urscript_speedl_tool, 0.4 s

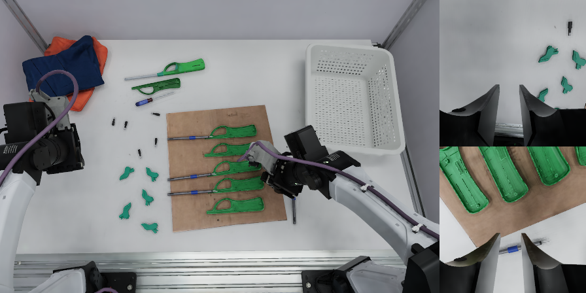R 165 802 236, -42 89 16, 37 1 93, 28. L -339 718 264, -6 88 48, 99 0 13, 21. Camera 870, 1 92 39, 100 -1 0

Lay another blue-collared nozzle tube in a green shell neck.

speedl(in_tool([-0.218, 0.090, -0.112, -0.53, 0.01, 0.99]), a=5) # right
rq_move(167) # right
speedl(in_tool([0.000, 0.000, 0.000, 0.00, 0.00, 0.00]), a=5) # left
rq_move(199) # left
